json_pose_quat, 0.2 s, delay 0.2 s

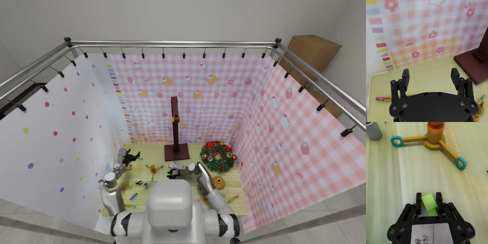R 395 77 16, 11 79 -60, 99 -13 1, 24. L 465 328 236, 93 -25 -26, -27 -96 -3, 70. Camera -113 -31 1173, 69 0 -72, 0 -100 1
{"right": {"position": [0.395, 0.077, 0.016], "rotation": [0.291, -0.672, -0.592, -0.338], "gripper": 0.024}, "left": {"position": [0.465, 0.328, 0.236], "rotation": [0.068, 0.784, -0.117, 0.606], "gripper": 0.070}}

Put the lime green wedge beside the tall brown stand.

{"right": {"position": [0.393, 0.078, 0.015], "rotation": [0.293, -0.671, -0.592, -0.336], "gripper": 0.006}}
